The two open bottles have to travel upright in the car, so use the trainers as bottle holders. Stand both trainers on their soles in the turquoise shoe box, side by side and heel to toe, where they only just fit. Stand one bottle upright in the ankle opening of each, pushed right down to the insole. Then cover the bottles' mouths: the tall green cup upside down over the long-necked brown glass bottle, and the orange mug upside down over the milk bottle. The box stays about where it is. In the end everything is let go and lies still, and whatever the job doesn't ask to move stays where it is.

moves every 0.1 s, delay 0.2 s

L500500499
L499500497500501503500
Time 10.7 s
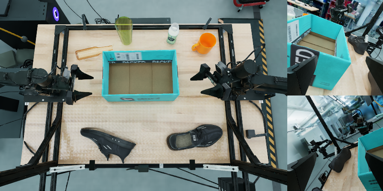C577 R549686300405485471468551580080 L441702306598520498504468405080

L499499495500503506500
L499499492501504508500
L498499489501505510500
L498499486502506513500
L498498484502507515500
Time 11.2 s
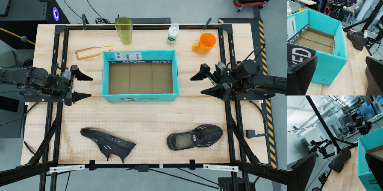C577 R549686300405485471468551580080 L441701304596528494503470405080

L499498482503509516500
L499498480503509518500
L500498478504509519500
L501498476505510519500
L502500475506510520500
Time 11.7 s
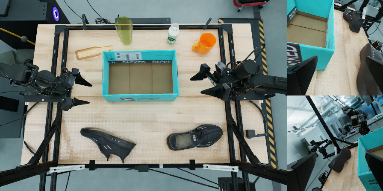C577 R549686300405485471468551580080 L440700295583554483497475403080

L502502472507510521500
L502503471508510521500
L502506470509510520500
L502507469509510519500
L501509469509510519500
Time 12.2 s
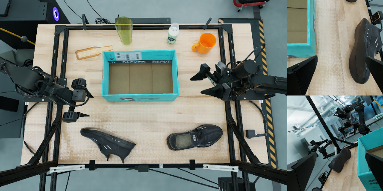C577 R549686300405485471468551580080 L441701282554582481487485402080

L499511470510510519500
L498513470510509517500
L497514471510508516500
L497515473510508514500
L496514477510507513500
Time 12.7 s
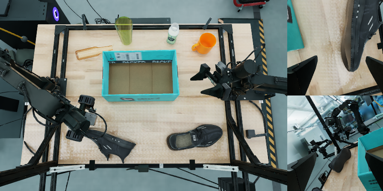C577 R549686300405485471468551580080 L441706265521597491472497404080

L495514479509506511500
L495513483507505509500
L496511486505504507500
L497508490504503505500
L498505495503502503500
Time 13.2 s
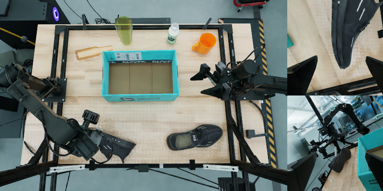C577 R549686300405485471468551580080 L439712255504600504463505407080

L499502498
hold
hold
hold
hold
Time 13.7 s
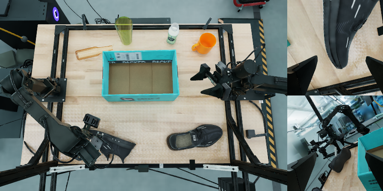C577 R549686300405485471468551580080 L439714253500600507460506408080

hold
R498500498499499497500
R497498497499499494500
R495497495499498491500
R493498494499497488500
R491497491499496486500
R490498489500496483500
R489499487501496481500
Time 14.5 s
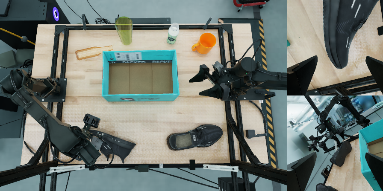C577 R547686297405499467473557577080 L439714253500600507460506408080

R488501485502495479500
R486503483503494478500
R486506481505493477500
R487508479507493476500
R488510476509492475500
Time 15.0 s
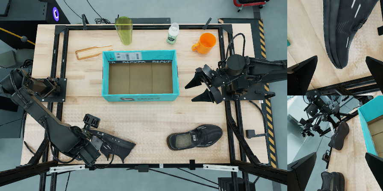C577 R541687290415533460488562577080 L439714253500600507460506408080

R489513474510492475500
R492515473512491476500
R494517472513490477500
R497520472515490477500
R499520472515489478500
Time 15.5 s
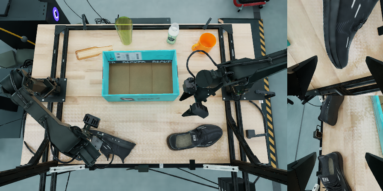C577 R536695277445573459501550587080 L439714253500600507460506408080

R502521473516489480500
R503521475516489482500
R506520476516489484500
R507519479515490486500
R507517481514490487500
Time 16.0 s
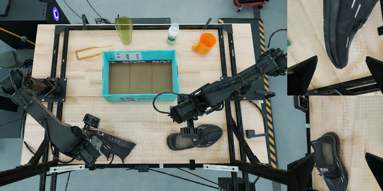C577 R537707263485596477496522597080 L439714253500600507460506408080

R507515484513491489500
R508514487511492491500
R507511490509493493500
R505508493506495495500
R502504496504497498500
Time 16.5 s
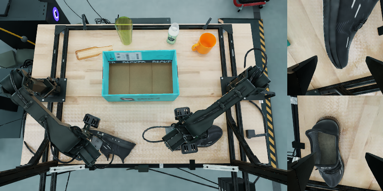C577 R541714255504600496485505599080 L439714253500600507460506408080

R500501498
hold
hold
hold
hold
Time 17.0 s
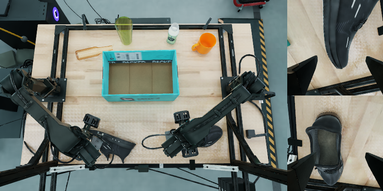C577 R542715254508600501482500598080 L439714253500600507460506409080

L501514500500499501500
L501542501501499501500
L499564505502499502500
L497555507
L498526504
L500505501
hold
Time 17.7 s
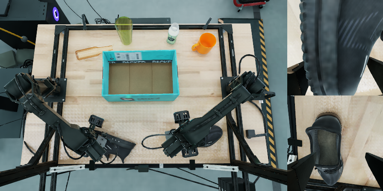C577 R542715254508600501482500598080 L438734255499600508461507408080

hold
hold
hold
R501510499
R504532498500499499500
R507549499
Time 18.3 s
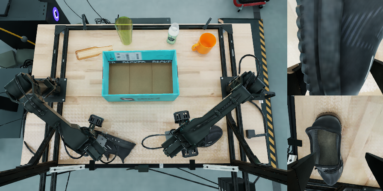C577 R542716254508600501482500598080 L438735255498600509461507408080

R507542501
R503520501
R500504500
hold
hold
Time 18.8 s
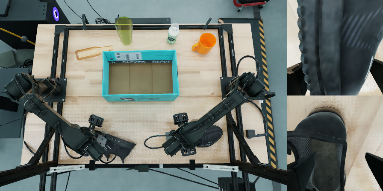C577 R544731254508600501481500598080 L438735255498600509461507408080

hold
hold
R501500500500500499460 L500500500500500500460
R500500501500500499460 L500500500500499500460
R500500500500500500460 L500500500500500500460
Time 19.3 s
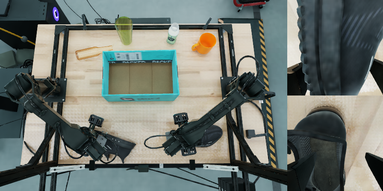C577 R544731254508600502481500598067 L438735255498600508461507408067

R499500499500500500460 L501500500500500500460
R500500500500500500465 L501500500500500500460
R500500500500500500482 L501500501501500500460
R500500500500500500495
R500500500500500500495
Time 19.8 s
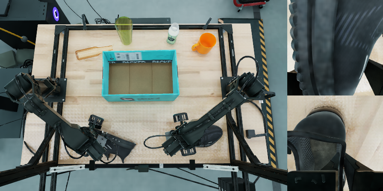C577 R544731254509600501481500598006 L438735255498600508461507408061

R500500500500500500495
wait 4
R500483500500501501495
R500468501499502501495
R498457501496507504495
R496457502493511507495
R495456502492513508495
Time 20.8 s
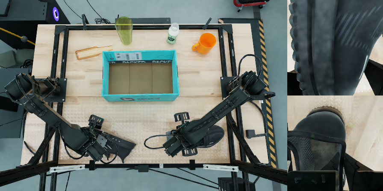C577 R544723254507600501483501599006 L438735255498600509461507408061

R496456502492513508495
R497456502492513508495
R496456502491514508495
R495456502491514508495
R495456503492513507495
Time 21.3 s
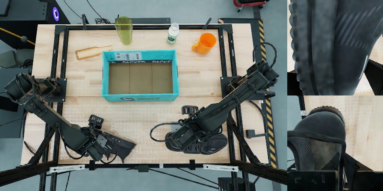C577 R541700255491599487506514599006 L438735255498600509461507408061

R496456503492513507495
R496455503492513508495
R498473502491525501495
R499490500490535494495
R500500500489540490495
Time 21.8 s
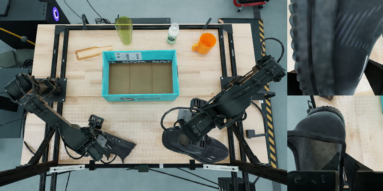C577 R539681256477595478526528593006 L438735255497600509461507408061

R500498500489540491495
R501499501489540490495
R500498500488540490495
R500498500488540490495
R500499500489540490495
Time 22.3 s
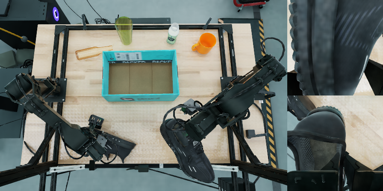C577 R538680256477595479582531548006 L438735255497600509461507408061

R500499500493524495495
R500498500498508499495
hold
hold
hold
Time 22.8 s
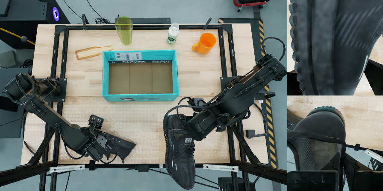C577 R539680256477595478597525507006 L438735255498600509461507408061

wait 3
R495500504499503500495
R484502515498513499495
R470504532497526498495
R459506548495537497495
R453507563494545497495
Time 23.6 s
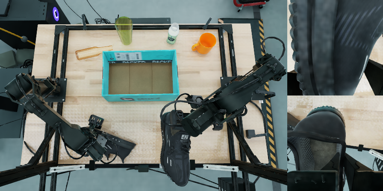C577 R532680262475595480597524489006 L438735255498600509461507408061

R453508575493550498495
R458508584492552498495
R467508588492551499495
R477508586492548500495
R486507576494541501495
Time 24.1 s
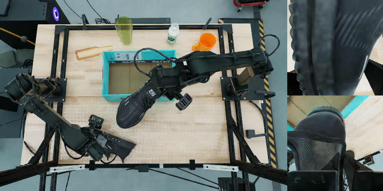C577 R512684296467594493561516423006 L438735255498600509461507408061

R493505559495531501495
R498504536497519501495
R500502514499508500495
R500501502
hold
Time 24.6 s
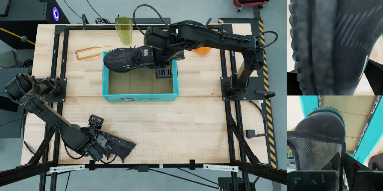C577 R507687327465594505509509401006 L438735255498600509461507408061

hold
hold
R500507501 L499497501495499501490
R500512502501501498495 L500493500491498503490
R499514502501501497495 L499492500489498504490
R500511502 L500493500491499503490
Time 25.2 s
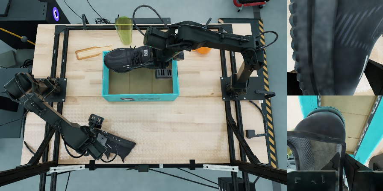C577 R507689327467594505509509401006 L438734256496600503463502407061

R500512501501501498495 L499494499492499502490
R500514502501501497495 L498494498491498503490
R499515501501501497495 L497495497490498503490
R499512501 L498496497491498503490
R499512501501501498495 L497497497491497503490
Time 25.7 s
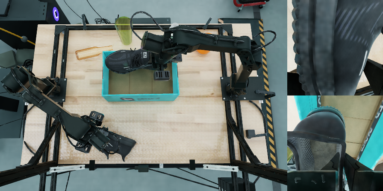C577 R507695328471595508509510401006 L438731256491599489466487407061

R500513501 L496497496491497503490
R500515501501501497495 L495498495490497503490
R500513501 L496498496492497502490
R500512501501501498495 L496498496491497502490
R500514501500501497495 L496499496490496502490
